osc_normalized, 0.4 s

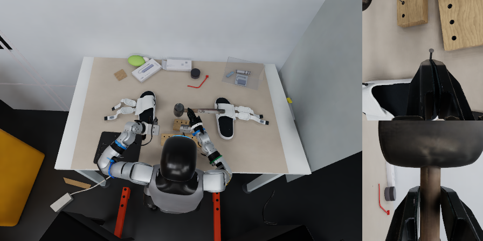R 382 -17 134, 84 52 12, -10 -7 99, 20. L 274 143 100, 41 -52 -75, -87 3 -49, 1. Camera -175 -16 1037, 48 3 -88, 10 -99 2

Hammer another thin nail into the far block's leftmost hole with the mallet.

[0.002, -0.006, -0.010, -0.008, 0.009, 0.003, 1.00, 0.375, -0.362, -0.122, -0.704, 0.241, 0.361, 1.00]
